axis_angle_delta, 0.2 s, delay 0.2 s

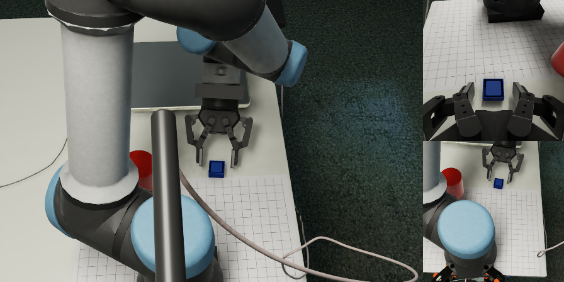R 256 -78 30, -70 8 -71, 12 99 0, 55. Camera -338 -38 918, 58 -3 -81, -5 -100 0

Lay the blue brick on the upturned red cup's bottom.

position: -0.3 0.0 0.0; rotation: 0.03 0.00 -1.00 0.3; gripper: 0.0
